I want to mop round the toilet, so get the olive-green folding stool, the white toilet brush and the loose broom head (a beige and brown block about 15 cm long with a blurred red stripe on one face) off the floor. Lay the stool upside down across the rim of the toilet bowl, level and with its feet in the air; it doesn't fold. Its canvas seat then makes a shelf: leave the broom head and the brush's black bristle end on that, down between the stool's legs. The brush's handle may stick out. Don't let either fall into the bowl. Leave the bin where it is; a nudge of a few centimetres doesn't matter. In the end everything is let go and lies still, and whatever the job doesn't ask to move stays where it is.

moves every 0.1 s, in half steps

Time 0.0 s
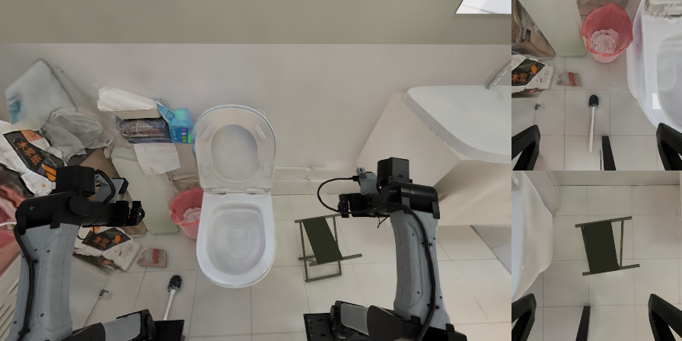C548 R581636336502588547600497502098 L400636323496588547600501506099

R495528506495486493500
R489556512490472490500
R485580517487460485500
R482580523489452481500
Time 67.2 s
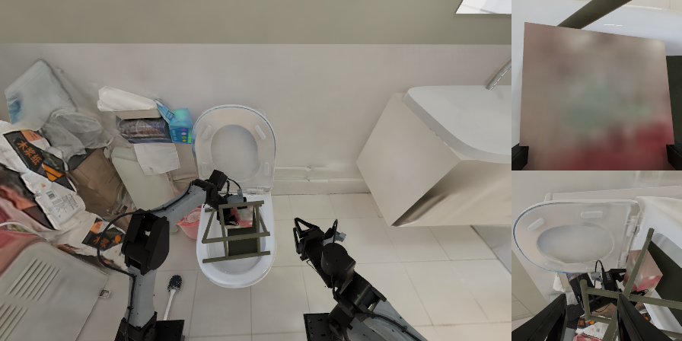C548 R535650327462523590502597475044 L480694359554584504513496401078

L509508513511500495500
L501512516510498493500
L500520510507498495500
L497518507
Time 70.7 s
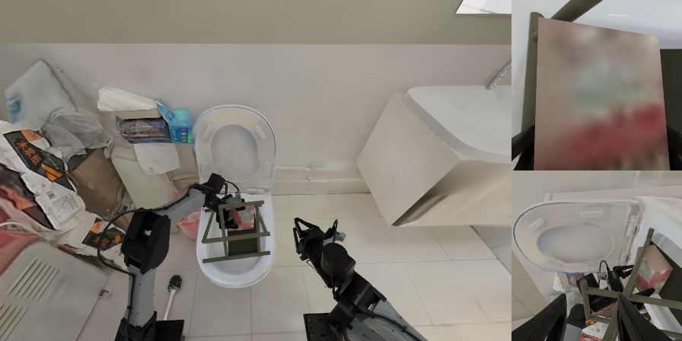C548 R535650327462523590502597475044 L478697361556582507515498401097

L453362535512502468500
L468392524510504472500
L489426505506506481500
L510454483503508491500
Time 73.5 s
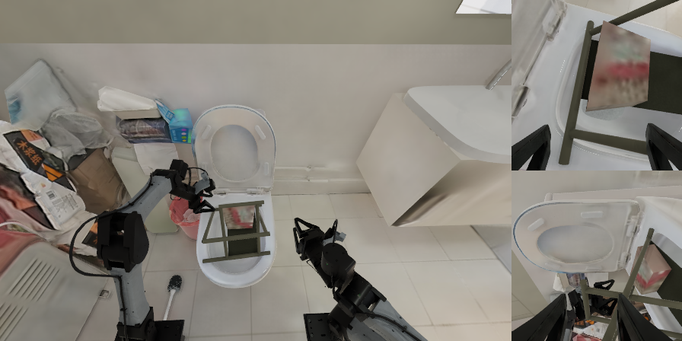C548 R535650327462523590502597475044 L452680366570571511530486406079

L422510471468482486491
L425514469469482487491
L428524460468482486491
L433532452466480487491
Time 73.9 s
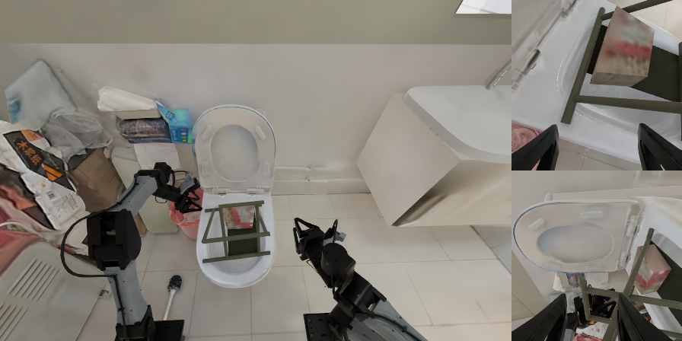C548 R535650327462523590502597475044 L439681364572569511539474412066

L434540443466480487491
L436542439468480488491
L438540438470482489491
L441538436473482489493
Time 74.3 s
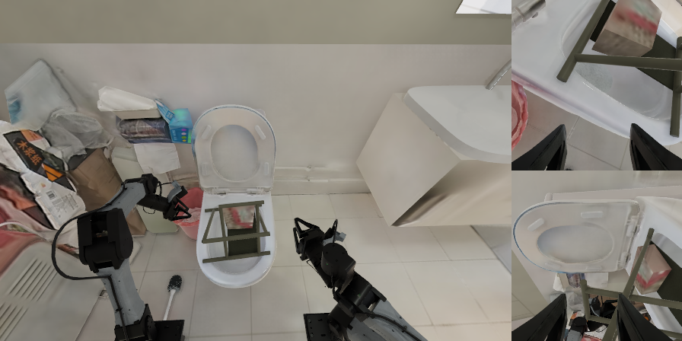C548 R535650327462523590502597475044 L427689357573567510547460422053

L463524450482488491500
L465526446484488491500
L466528443484488491500
L456536433483486493500
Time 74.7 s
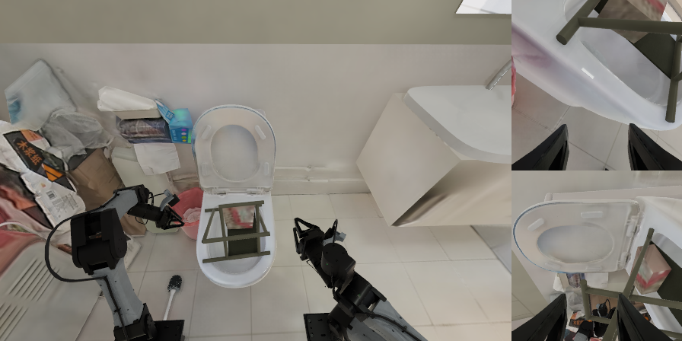C548 R535650327462523590502597475044 L420696349575566509551451430051

L464520452489488495500
L465520453493488497500
L466526448493490497500
L462536434492488498500
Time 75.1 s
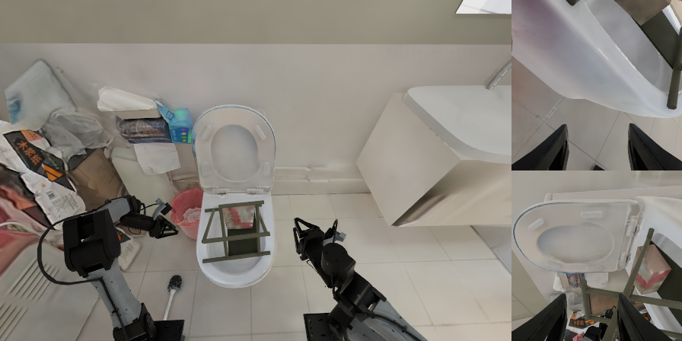C548 R535650327462523590502597475044 L414702342576564510555445437051

L465522449494490499500
L466524448497490502500
L467528445495492503500
L463540429492490503500
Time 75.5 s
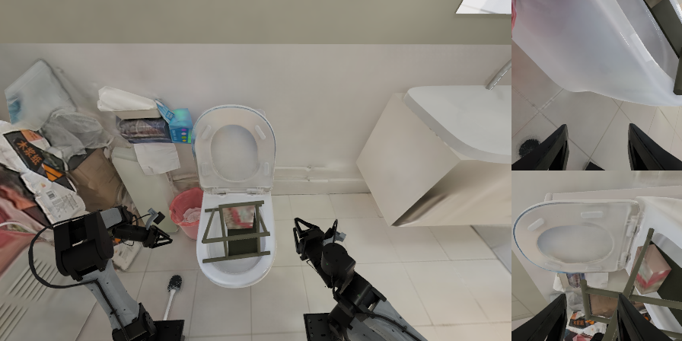C548 R535650327462523590502597475044 L408707334576563514558442443051

L467526445495492503500
L469530444496494505500
L471536440496494505500
L470546426492492503500
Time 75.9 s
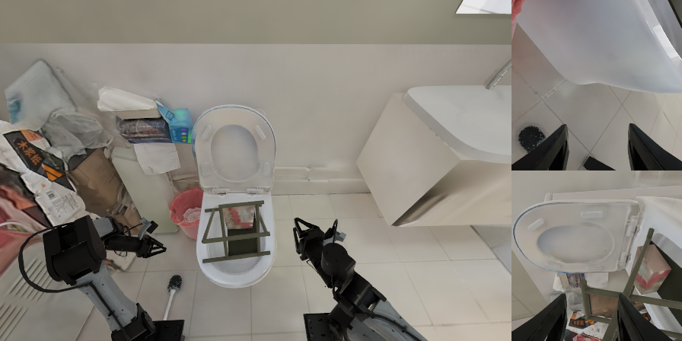C548 R535650327462523590502597475044 L402713327574564518562442447051

L474536438492492503500
L477538438492494503500
L481546433492494503500
L478556418488490501500
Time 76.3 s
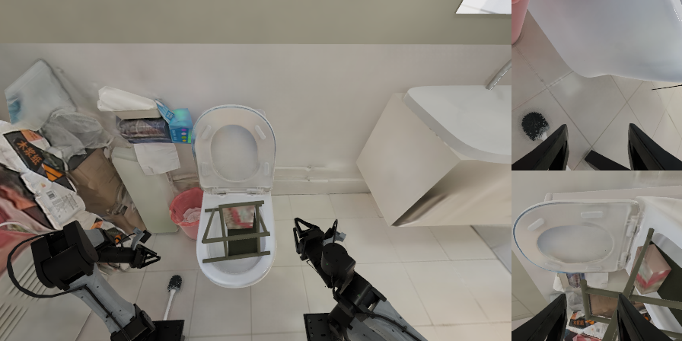C548 R535650327462523590502597475044 L397718319572566522567443452051

L484544431488492501500
L485544433489494502500
L487546431492494503500
L485554418491492501500
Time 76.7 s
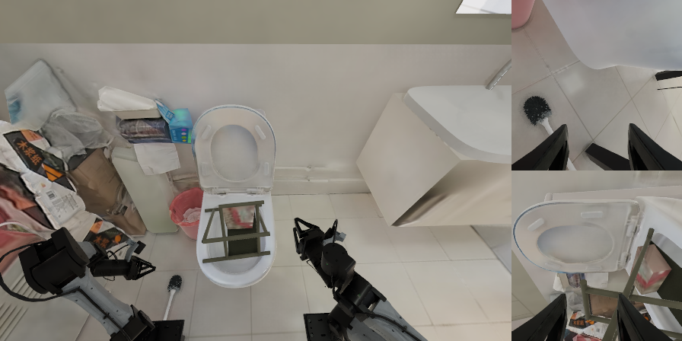C548 R535650327462523590502597475044 L392725311569568526571444458051

L490542429490494500500
L492542432491494501500
L493544430492494503500
L494554417491490501500
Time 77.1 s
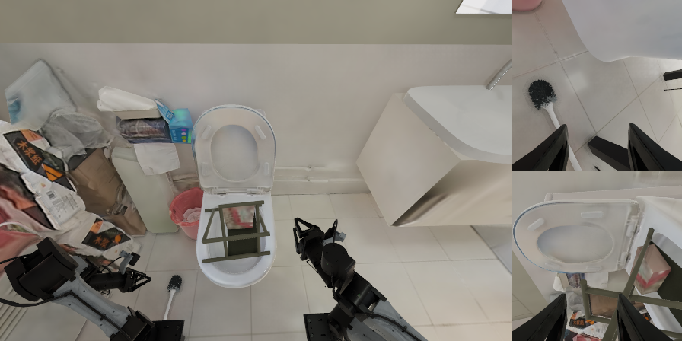C548 R535650327462523590502597475045 L388732302565570530576445464051

L500542430490494500500
L501542434492494503500
L501544431493494505500
L500552420492490503500
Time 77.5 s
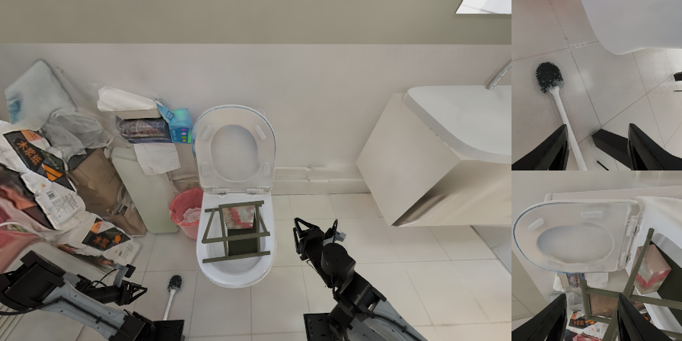C548 R535650327462523590502597475045 L384739293560572534580448471051

L505540433492494498500
L507542437493496500500
L509546435494494502500
L508556424494490502500
